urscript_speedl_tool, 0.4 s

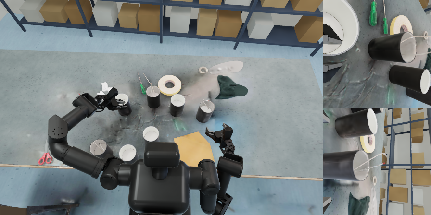R 333 1085 483, -22 29 93, 97 2 23, 107. L -267 1121 646, 65 71 27, 39 0 -92, 33. Camera 1281, 0 87 49, 100 0 0

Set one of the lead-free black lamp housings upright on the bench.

speedl(in_tool([0.000, 0.000, 0.000, 0.00, 0.00, 0.00]), a=5) # right
rq_move(0) # right
speedl(in_tool([-0.001, -0.002, 0.000, 0.01, 0.01, 0.00]), a=5) # left
rq_move(255) # left
